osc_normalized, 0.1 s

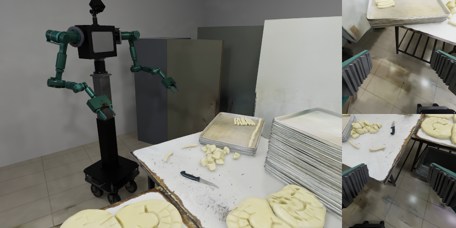R 564 -453 320, 76 2 -65, 0 -100 -3, 80. L 560 462 306, 75 0 -67, -1 -100 0, 80. Base. Head 0 47. Camera 1731 -1479 879, -50 79 -34, 84 54 0

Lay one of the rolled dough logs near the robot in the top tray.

[0.000, 0.000, 0.000, 0.000, 0.000, 0.000, -1.00, 0.000, 0.000, 0.000, 0.000, 0.000, 0.000, -1.00, 0.028, -0.011, -0.011, 0.000, 0.000]
